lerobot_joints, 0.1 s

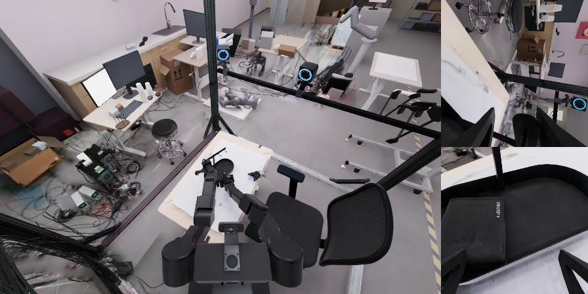R joints -47 -4 65 -31 -52 -13 7, 646 35 39, 80 31 -52, 35 -94 -2, 99. L joints 44 11 3 48 92 18 33, 702 178 176, 84 42 -34, 30 16 94, 44. Camera -102 25 1276, 66 2 -75, 0 -100 -2
{"right_j1.pos": -47.4, "right_j2.pos": -4.1, "right_j3.pos": 65.1, "right_j4.pos": -30.5, "right_j5.pos": -51.8, "right_j6.pos": -13.1, "right_j7.pos": 6.6, "right_grip.pos": 99, "left_j1.pos": 43.6, "left_j2.pos": 10.5, "left_j3.pos": 2.8, "left_j4.pos": 48.3, "left_j5.pos": 91.5, "left_j6.pos": 18.2, "left_j7.pos": 32.9, "left_grip.pos": 44}

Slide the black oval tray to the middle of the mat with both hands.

{"right_j1.pos": -48.6, "right_j2.pos": -4.0, "right_j3.pos": 65.2, "right_j4.pos": -31.4, "right_j5.pos": -51.5, "right_j6.pos": -12.9, "right_j7.pos": 6.6, "right_grip.pos": 99, "left_j1.pos": 44.4, "left_j2.pos": 8.4, "left_j3.pos": 0.5, "left_j4.pos": 47.9, "left_j5.pos": 93.0, "left_j6.pos": 17.7, "left_j7.pos": 33.7, "left_grip.pos": 44}
